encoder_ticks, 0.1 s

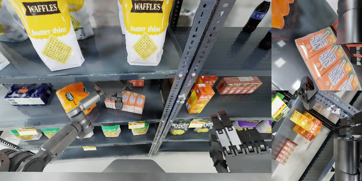R joints 105 -53 -3 47 -132 -123 -54, 262 -357 188, 94 -9 -33, -30 24 -92, 96, tips -104 -26 157, -160 -127 151, -139 -150 153, -51 -80 43, -35 -101 41. L joints -110 -103 -81 45 -116 -24 -39, 517 92 63, 0 7 -100, 100 4 0, 133, tips -107 20 158, -178 162 136, -156 186 138, -47 83 41, -29 104 41. Torso joints 14. Base. Head 0 50. Camera 37 -2 706, 65 -1 -76, 0 -100 1
3245,1448,2018,2586,547,647,1437,96,-104,-26,157,-160,-127,151,-139,-150,153,-51,-80,43,-35,-101,41,801,871,1128,2563,731,1778,1604,133,-107,20,158,-178,162,136,-156,186,138,-47,83,41,-29,104,41,14,0,0,2048,2048,2617

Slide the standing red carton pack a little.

3245,1448,2018,2586,547,647,1437,94,-104,-25,157,-160,-127,151,-139,-150,153,-51,-80,43,-35,-101,41,778,883,1145,2542,746,1790,1556,131,-106,19,158,-178,162,136,-156,186,138,-47,83,40,-29,104,40,14,0,0,2048,2048,2616
